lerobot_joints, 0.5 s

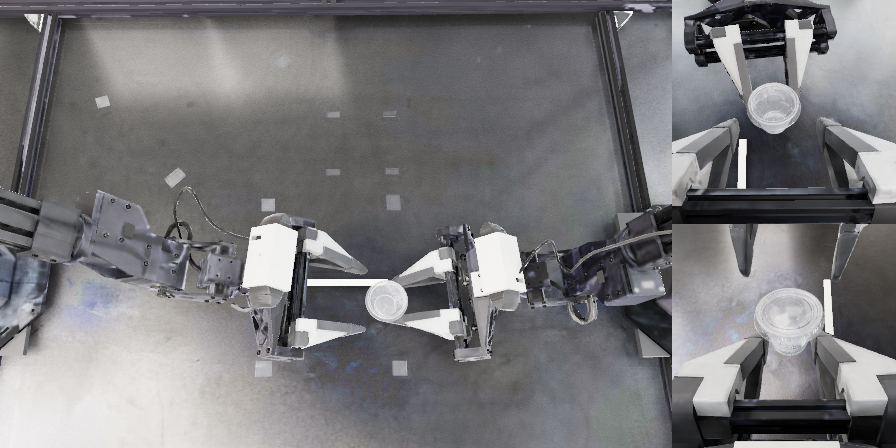R joints 4 14 65 1 -60 -1, -35 -73 60, -8 94 -33, 100 8 0, 32. L joints -5 13 41 0 -27 0, -37 -29 99, -7 -90 -44, -100 8 0, 60. Camera -172 -11 774, 31 1 -95, 0 -100 -1
{"right_j1.pos": 4.4, "right_j2.pos": 14.5, "right_j3.pos": 64.8, "right_j4.pos": 1.1, "right_j5.pos": -60.3, "right_j6.pos": -0.9, "right_grip.pos": 53, "left_j1.pos": -4.9, "left_j2.pos": 12.6, "left_j3.pos": 40.8, "left_j4.pos": -0.4, "left_j5.pos": -27.3, "left_j6.pos": 0.2, "left_grip.pos": 100}

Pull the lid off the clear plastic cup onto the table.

{"right_j1.pos": 4.4, "right_j2.pos": 14.5, "right_j3.pos": 64.8, "right_j4.pos": 1.0, "right_j5.pos": -60.3, "right_j6.pos": -0.9, "right_grip.pos": 47, "left_j1.pos": -4.3, "left_j2.pos": 17.0, "left_j3.pos": 36.4, "left_j4.pos": 0.2, "left_j5.pos": -27.4, "left_j6.pos": -0.3, "left_grip.pos": 100}
